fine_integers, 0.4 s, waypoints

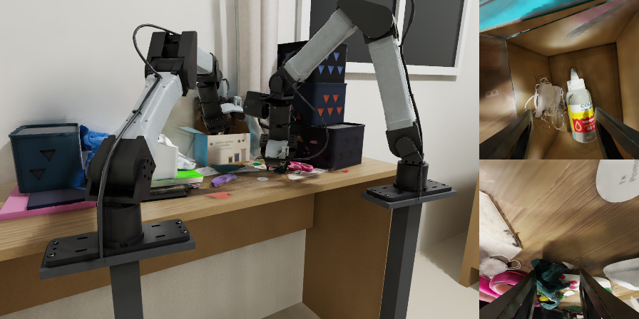R 305 -137 17, 24 -12 -96, 51 86 2, 48. L 496 -26 82, 33 -31 -89, -94 2 -35, 68. Camera -485 322 251, 89 -38 -23, -40 -92 0
30464,-13745,1688,7704,27711,-707,4783,49645,-2552,8241,-20600,22178,-7249,6766

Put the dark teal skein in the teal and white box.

30253,-13951,1173,7708,27850,-926,4468,46583,-860,12993,-20503,22094,-7429,6731
